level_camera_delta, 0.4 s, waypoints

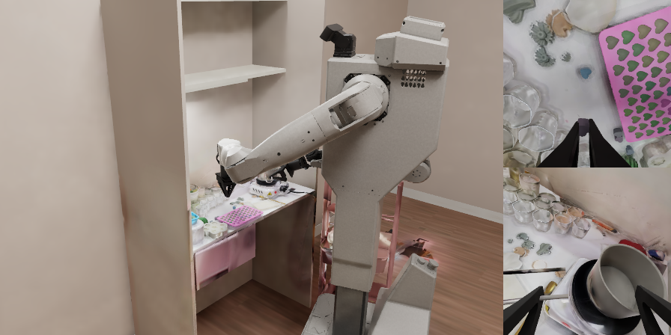R 106 760 2043, -84 41 35, 24 -29 93, 89. L -107 819 1899, 1 100 1, 50 0 -87, 9. Camera 897, 0 34 94, 100 0 0

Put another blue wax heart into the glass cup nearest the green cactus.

R500500500 L422490455499542500495
